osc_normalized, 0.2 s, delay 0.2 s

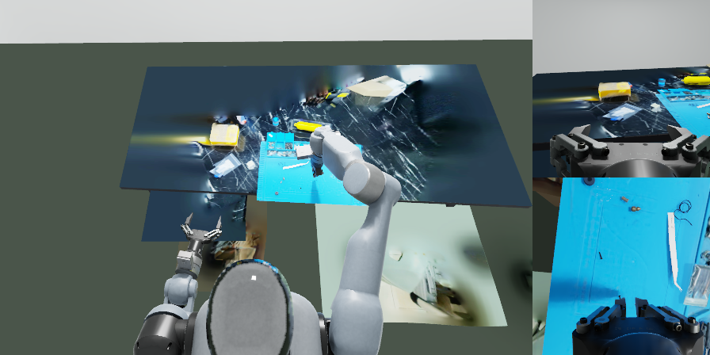R 638 -220 37, 8 -2 -100, 99 11 8, 13. L 424 207 130, 95 -15 -26, -16 -99 -2, 103. Camera -26 -32 1286, 46 1 -89, 0 -100 -1

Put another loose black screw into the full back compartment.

[-0.022, -0.015, -0.019, -0.027, 0.027, 0.060, 0.72, 0.000, 0.000, 0.000, 0.000, 0.000, 0.000, -1.00]
